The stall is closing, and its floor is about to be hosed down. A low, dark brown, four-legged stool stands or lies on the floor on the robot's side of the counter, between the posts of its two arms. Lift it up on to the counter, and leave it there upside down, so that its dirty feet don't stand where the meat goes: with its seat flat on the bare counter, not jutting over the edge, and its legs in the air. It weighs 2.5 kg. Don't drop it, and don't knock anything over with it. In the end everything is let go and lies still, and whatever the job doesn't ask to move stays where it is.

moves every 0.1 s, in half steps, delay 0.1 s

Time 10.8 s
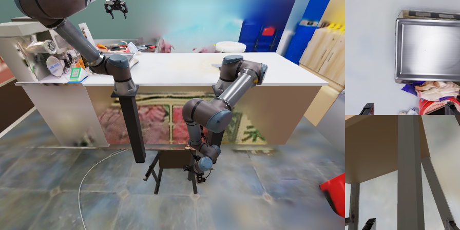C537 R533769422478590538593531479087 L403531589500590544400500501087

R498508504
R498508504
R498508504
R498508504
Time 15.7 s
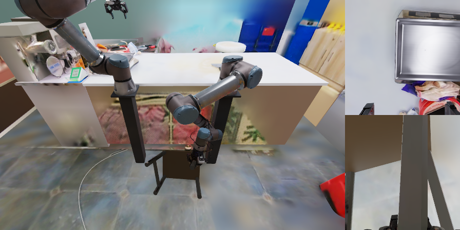C537 R537752423482596478592508463033 L403531589500590544400500501087

R504454486478502483490
R504452486482502480490
R504450486482502478490
R503454488486502480490
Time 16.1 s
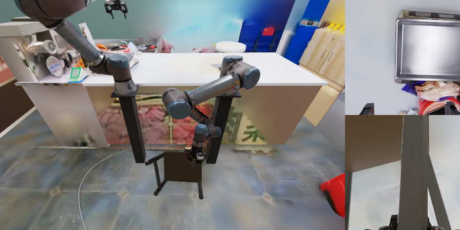C537 R538747422488595471592500462034 L403531589500590544400500501087

R505452489486502478490
R505452489487502474490
R505450489485502472490
R505452489485502472490
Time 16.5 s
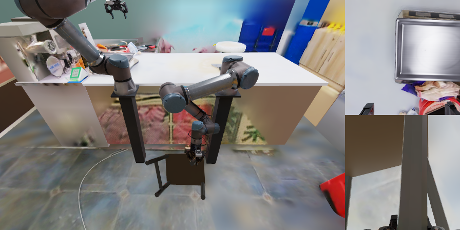C537 R539742421497594466591489461034 L403531589500590544400500501087

R507450489485502468490
R509448489484502464490
R509450491484502462490
R509450491483502456490
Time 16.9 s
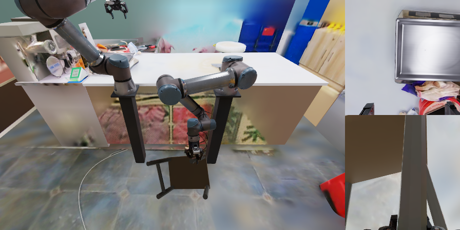C537 R540737420509591460588474461034 L403531589500590544400500501087

R511452491483502450490
R505450492486496460490
R501448494491492471490
R494446495494486483490
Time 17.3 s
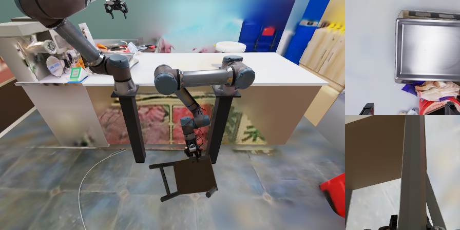C537 R541731419526585455582456463034 L403531589500590544400500501087

R491448495497484494490
R489448495498486498490
R487450494498488500490
R487450494498490500490
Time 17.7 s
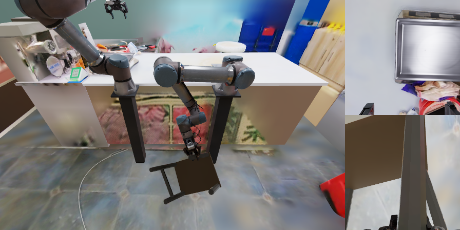C537 R540725419533583456582451469034 L403531589500590544400500501087

R485450494498490500490
R483448494498492500490
R483448492500492500490
R483448492500492500490
